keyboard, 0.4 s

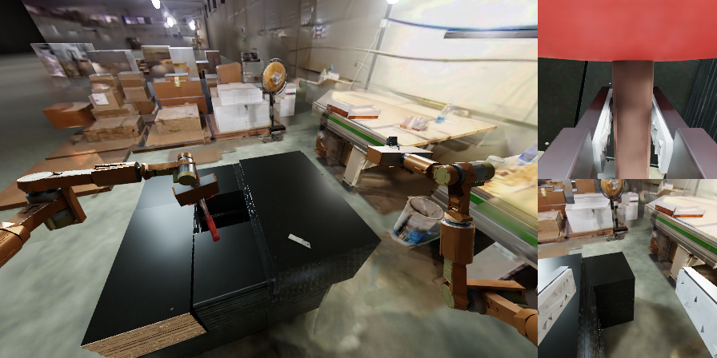R 414 328 619, -1 26 97, 100 0 1, 56. L -288 575 569, -9 96 26, 87 -5 49, 17. Base. Camera 883, 0 61 79, 100 0 0

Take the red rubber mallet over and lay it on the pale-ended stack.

R> x1 L> a129 f138 w19 k1 e1 l1 x17
